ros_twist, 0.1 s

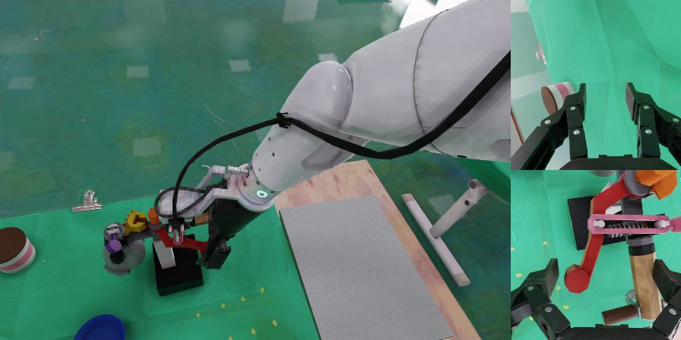R 530 -45 207, 23 35 -91, 97 -10 21, 96. L 368 351 94, 72 -26 -64, -60 23 -77, 43. Camera 220 -48 763, 63 -19 -75, -20 -98 7

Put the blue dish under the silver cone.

right_twist: {linear: {x: 0.000, y: 0.000, z: 0.000}, angular: {x: 0.00, y: 0.00, z: 0.00}}
right_gripper: {position: 0.096}
left_twist: {linear: {x: -0.005, y: -0.008, z: -0.051}, angular: {x: 0.54, y: -0.14, z: -0.38}}
left_gripper: {position: 0.042}
